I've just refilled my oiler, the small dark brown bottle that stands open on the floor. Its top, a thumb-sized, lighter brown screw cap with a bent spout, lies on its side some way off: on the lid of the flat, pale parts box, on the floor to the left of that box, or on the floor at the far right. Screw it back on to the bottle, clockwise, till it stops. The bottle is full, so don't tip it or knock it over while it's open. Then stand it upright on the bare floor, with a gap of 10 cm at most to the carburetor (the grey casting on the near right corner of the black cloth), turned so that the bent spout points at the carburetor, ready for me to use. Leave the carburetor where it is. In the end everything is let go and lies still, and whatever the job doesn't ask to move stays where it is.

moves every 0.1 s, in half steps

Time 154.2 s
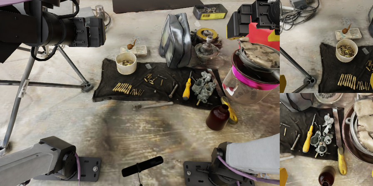C553 R577565341502588547600501494094 L463563346503555584600500497094

R497504492499486494473 L518514518490504503460
R494510483496474485473 L538528537479510506460
R494508483498474486486 L534522534481508504471
R492504479498472484500 L541526541479512506492
R493500477500468482500 L546528540477514505500
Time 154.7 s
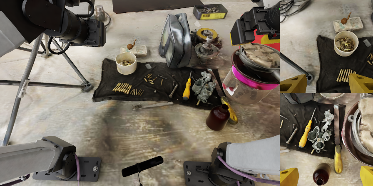C553 R576567339502590544600495506068 L468570353503566575600503493047

R493500477498468484500 L549514544481514504500
R491502475498466482500 L552522552479516506500
R489504473496464481500 L550530552477516507500
R489506471496466483500 L544526552479516508500
R489506471496464481500 L540530555481518508500
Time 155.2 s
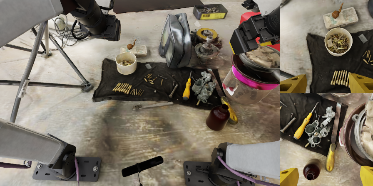C553 R576569336502590543596486524068 L477576365505577564599506485047

R489508471494464481500 L538532557481518508500
R489508471494464483500 L533532558483518508500
R489508471494464483500 L529536564483520508500
R490508469494464483500 L523540565483520508500
R490508467494464483500 L519538565483520506500
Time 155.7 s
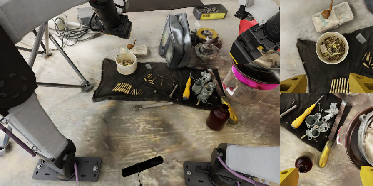C553 R575571333503591541588478543068 L484584378507584554596508474047

R488508466494464483500 L523542563485520506500
R488510466494462483500 L523546561485520506500
R490510469494464483500 L523546559487520509500
R490510469494464483500 L523552559487520509500
R490510469492462483500 L523556559489520509500
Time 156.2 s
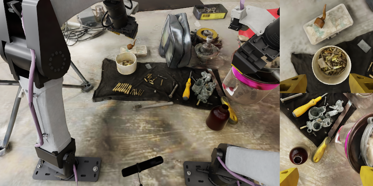C553 R574573329503592540575471560068 L489593392508588546592511463047

R490510469492464483500 L524556555489520507500
R492510467492464483500 L520560555491520507500
R492510467492462483500 L518562556491520507500
R492510467492464485500 L514562554491518507500
R490510467492462485500 L506566555493518505500
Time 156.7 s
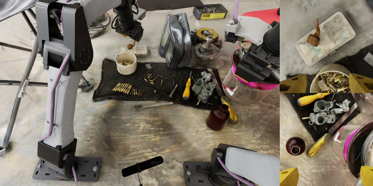C553 R573575325505592538558466574068 L494605404510590542587513452047

R490512467492462483500 L498572554494520503500
R490512467492464485500 L492568549494518501500
R490512465492460483500 L488566553496518500500
R492514465490460483500 L484560547496518498500
R492512467492464485500 L488546537496516496500
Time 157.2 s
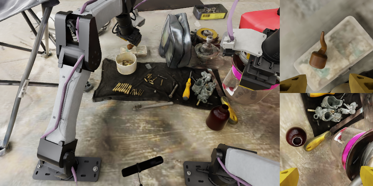C553 R573577322506593537537464586068 L492617414512591539582513444047

R492512465490464485500 L488540531498514496500
R494512465492462485500 L489534525498512496500
R494512467490464485500 L494532519498510496500
R494514465490464485500 L496526516498508496500
R494512467490464485500 L499520510498506496500
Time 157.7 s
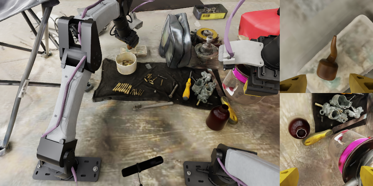C553 R573579318507593536516464592068 L490621417515591537579511440047

R492514467490466485500 L501512508
R492512467489466487500 L501510508
R494512467489466487500 L501510508
R496514465489466487500 L499510508
R496512469491472489500 L499510508
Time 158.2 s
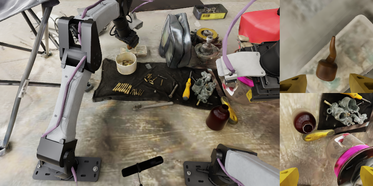C553 R572580315508593535495466594068 L490621417516591537579511439047

R495508473493482493500 L499510508
R496504479492490497500 L499510508
R496504483492494499500 L499510508
R496506483492494499500 L499512506
R496504483492496499500 L499512506
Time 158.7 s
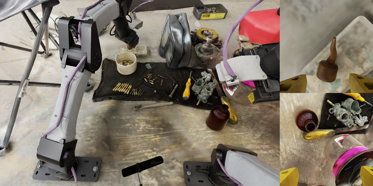C553 R572581314509593535490466594068 L490621418517591537579511439047

R496504483494496499500 L499512506
R496504483494496501500 L499512506
R496504483494496501500 L500510504
R496504483494498501500 L500510504
R494504485494498501500 L500510504
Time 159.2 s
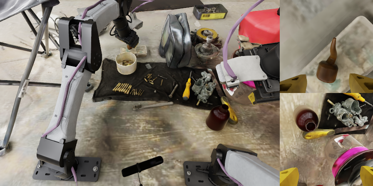C553 R572581314509593535489466594068 L490622418517591537579511439047

R494506485494498501500 L500510504
R494504483494498501500 L500510504
R496506483494498501500 L500510504
R496504483494498501500 L500510504
R496504483494498501500 L500510504
R494504485494498501500 L500510504
R494504485494498501500 L498508504
R496504483494498501500 L500502504
R496504483494498501500 L500498504
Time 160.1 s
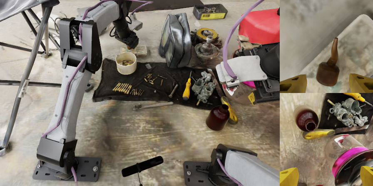C553 R572581314509593535489466594068 L490623418517591537579510439047

R496504483494498501500 L500496502
R494504485494498501500
R494504485494498501500
R496504483494498501500 L500508500
R496504483494498501500 L502514502
R496504483494498501500 L502520500
R494504485494498501500 L502528498
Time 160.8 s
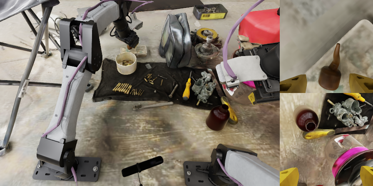C553 R572581314509593535489466594068 L490623419518591538579510439047

R494504485494498501500 L500532496
R496504483494498501500 L502526496
R496504483494498501500 L502526498
R496504483494498501500 L502530496
R494504485494498501500 L502526496
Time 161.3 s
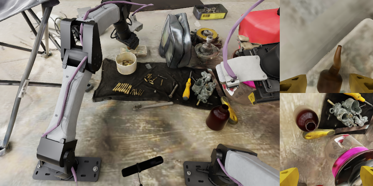C553 R572581314509593535489466594068 L490626420518590539579511439047

R494504485494498501500 L501524494
R496504483494498501500 L501518494
R496504483494498501500 L501516494
R496504483494498501500 L501516492
R494504485494498501500 L501516492
R494504485494498501500 L501516492
R496504483494498501500 L501516492
R496504483494498501500 L501516492
R496504483494498501500 L501516492
R494504483494498501500 L501516492
R494504485494498501500 L501516492
R496504483494498501500 L501514492
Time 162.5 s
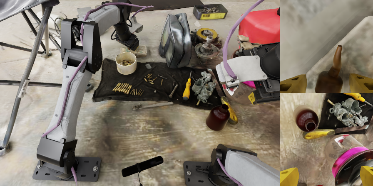C553 R572581314509593535489466594068 L490627420518591538579510439047

R496504483494498501500 L501510494
R496504483494498501500 L502506496
R494504485494498501500 L502504498
R494504485494498501500
R496504485
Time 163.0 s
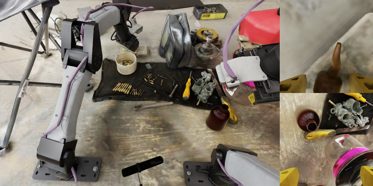C553 R572581314509594534489467594068 L490628419517591537579510439047

R495504487
R495502487
R495502487
R495502489
R495502489
R497502490
R497502490
R495502489
R495502489
R497502490
R497502490
R497502490 L500500500500500502460
R495502489 L500500500500500502460
R495502489 L500498500500500502469
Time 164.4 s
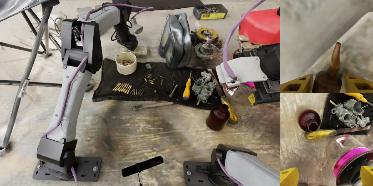C553 R572581313509594533489468594068 L490629419517591537579510439032

R497502490 L498498500500500502469
R497502492 L496498502500498502469
R497502492
R497502492
R497502492
R497502492
R497502494
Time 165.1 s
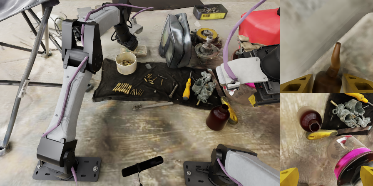C553 R572581312508594533489468594068 L490629419517591537579510439032

R498502496
hold
hold
hold
L500486498
L500472498
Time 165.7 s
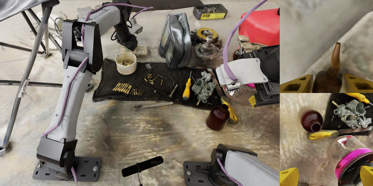C553 R572581312508594532488469594068 L490628419516592537579510439032

L502456498
L502444496
L522436480502502500490
L540434464
L559444444500502504490
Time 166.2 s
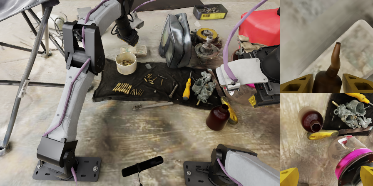C553 R572581312508594532488469594068 L492621418515592537579512439032

L570432438
L564426437506500503490
L547408439512500499490
L534400437514498498490
L524408432512498497490
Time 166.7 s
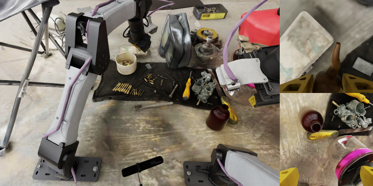C553 R572581312508594532488469594068 L505617402511595531576512436032

L520414436515498494490
L514428433513498493490
L512438429511498493490
L517444427511500493490
L519450426513502493490
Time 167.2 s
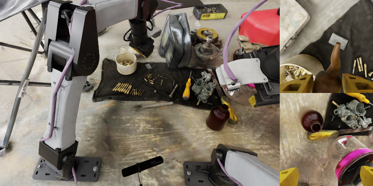C553 R572581312508594532488469594068 L506613386510595529575512435032

L517456423513502493490
L517460423513502491490
L519464426513504489490
L521466428515504490490
L521468428515504490490
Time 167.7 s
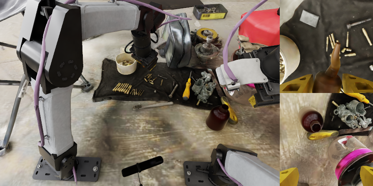C553 R572581312508594532488469594068 L509614368510595528572512432032

L521470426516504488490
L521470426516504488490
L515474425516504488490
L513476425516504488490
L511480427514504487490
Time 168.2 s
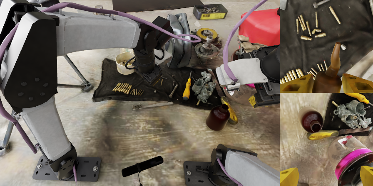C553 R572581312508594532488469594068 L512615350513595529569513428032

L506486428514506486490
L504492428514506486490
L500496428512506485490
L502502430510506485490
L502508434510506483490
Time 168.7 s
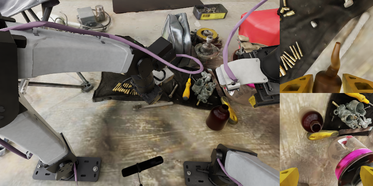C553 R572581312508594532488469594068 L512619333516594530564513424032

L500514436510506483490
L499522437510506483490
L502522446510504483490
L505518458510504483490
L507516475510502483490
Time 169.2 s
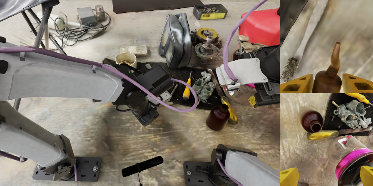C553 R572581312508594532488469594068 L509628319520594528559512420032

L509512489510500483490
L509510495508498485490
L510500499508498485490
L510502501508500487490
L508504503507500489490
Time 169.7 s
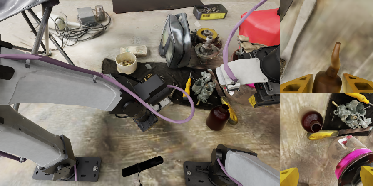C553 R572581312508594532488469594068 L510632317523593530560511421032

L504508502507500491490
L504508500505500493490
L502510500505500495490
L502512500505500495490
L502512500505500495490
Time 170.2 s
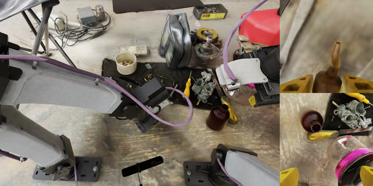C553 R572581312508594532488469594068 L510635318524592531560511421032

L500508500505500495490
L502502500505500495490
L502498500505500495490
L500498500505500495490
hold
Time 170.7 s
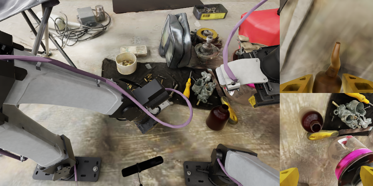C553 R572581312508594532488469594068 L510635318525592531560511421032

hold
hold
hold
L500496498
L500496500
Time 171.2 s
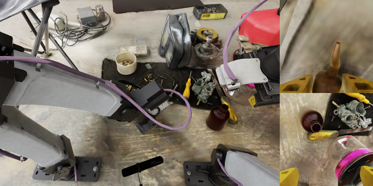C553 R572581312508594532488469594068 L510636318525591532560511421032

L500496498
L500496498
L498496498
L500498498500500500520
L498502498500500500520
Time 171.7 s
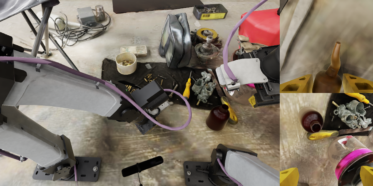C553 R572581312508594532488469594068 L510636318526591533561512421042

L498500498500502500518
L499504494
L499498494489510511500
L499492494479516522500
L499486492472522533500
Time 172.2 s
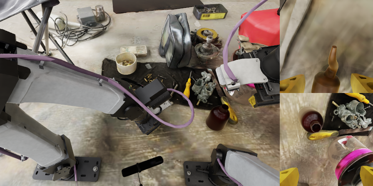C553 R572581312508594532488469594068 L512635318522593529558512419051

L497482494469526539500
L487484488467528542500
L478488483462528546500
L472488479462528546500
L470484478460528546500
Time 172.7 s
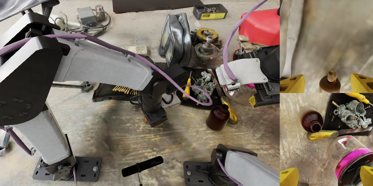C553 R572581312508594532488469594068 L515631320504599513543510410051

L469482476460528548500
L470480478460528548500
L468484478468520536500
L465488476475512525500
L463490475482506516500
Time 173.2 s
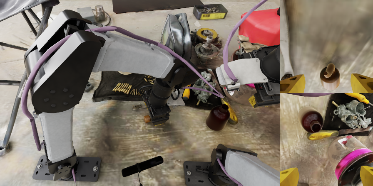C553 R572581312508594532488469594068 L514629319486599500531505405051

L474492483487504511500
L481492488489502509500
L483492490489502507500
L485492490489500507500
L487492490489500505500
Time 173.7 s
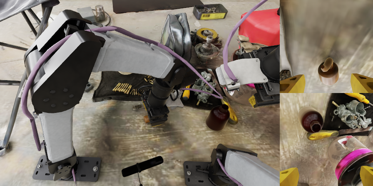C553 R572581312508594532488469594068 L513629318484599499530504405051

L487494492489500505500
L489494493491500505500
L489494493491500505500
L489494493491500505500
L489494493491500505500
L489492493491500505500
L491494493492500503500
L493496495494500503500
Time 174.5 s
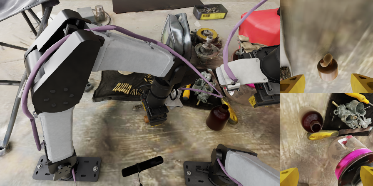C553 R572581312508594532488469594068 L512629318482598497530503405051

L495498495494502501500
L495498495
L496498498
L496498498
L496498498
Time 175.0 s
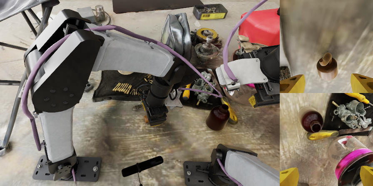C553 R572581312508594532488469594068 L511629318482598496529502404051

L496498498
L496498498
L498498498
hold
hold
hold
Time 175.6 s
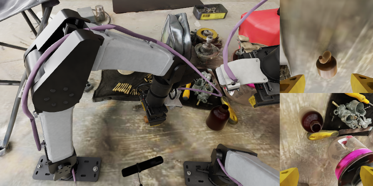C553 R572581312508594532488469594068 L511628318482598495529501404051

hold
L498514500500500502493
L498522500500500500493
L498528500
L496530500
L496530500
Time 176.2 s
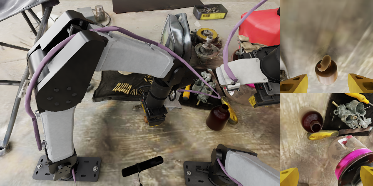C553 R572581312508594532488469594068 L511631317482598495529500404044

L496530500
L498530502
L496530500
L496524500
L496518500
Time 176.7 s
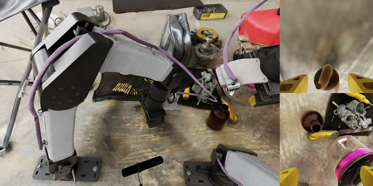C553 R572581312508594532488469594068 L511634318482598495529500404044

L498514500
L498512500
L496510500
L498508500
L496506498
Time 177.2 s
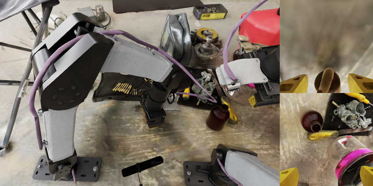C553 R572581312508594532488469594068 L511635318482598495529500404044

L496506498
L496506498
L496506498
L496506498
L496506498
L496506498
L498504500
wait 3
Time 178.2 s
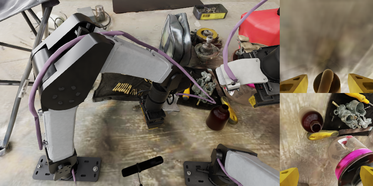C553 R572581312508594532488469594068 L510635318482598495529500404044

L500500500500498500460
L500500500500498500460
L500500500500498502474
L500500500500498502474
L500500500500500500474
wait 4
L500486500
L500474500
L504458500
L506442501502498498490
